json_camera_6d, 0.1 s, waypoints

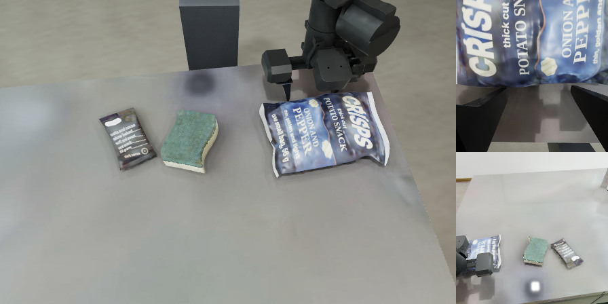R 156 -113 638, 3 61 79, -99 12 -6, 84. Camera 544, 0 -45 -89
{"arm": {"position": [0.156, -0.113, 0.638], "rotation": [0.135, 0.782, -0.608, -0.990, 0.123, -0.062], "gripper": 0.084}}

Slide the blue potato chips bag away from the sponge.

{"arm": {"position": [0.153, -0.081, 0.619], "rotation": [0.148, 0.785, -0.602, -0.988, 0.143, -0.056], "gripper": 0.086}}
